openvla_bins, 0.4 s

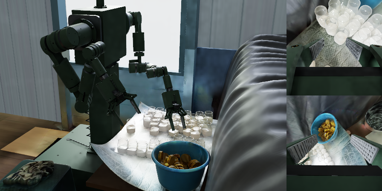R -51 107 1482, 53 84 12, -75 53 -40, 85. L 201 183 1904, 22 96 -18, -91 13 -40, 62. Camera 931, 0 -94 -34

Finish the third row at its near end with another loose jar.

128 128 128 128 128 128 255 116 98 211 152 114 135 190
